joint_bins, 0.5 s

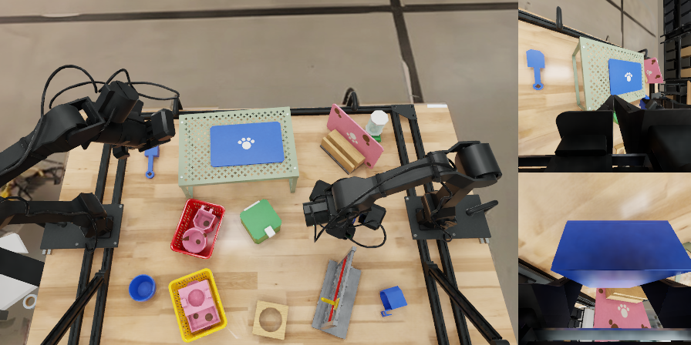R joints 6 98 61 -67 21 -54, 40 -224 70, 38 -19 -91, 46 89 1, 74. L joints 35 58 64 -57 4 -61, 146 234 255, 31 -54 -78, 0 -82 57, 0. Camera -308 7 1020, 43 0 -90, -2 -100 -2

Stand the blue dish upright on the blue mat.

101 56 77 201 104 191 106 128 128 128 128 128 128 0
